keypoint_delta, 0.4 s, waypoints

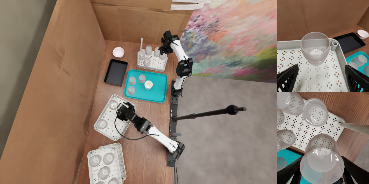R 241 1123 690, -10 99 14, 97 6 25, 60. L -123 975 152, -66 52 54, 60 -8 80, 80. Camera 1310, 0 96 27, 100 0 0

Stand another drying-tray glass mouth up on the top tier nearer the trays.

R478439465483484524443495519 L506498494521488519513522507
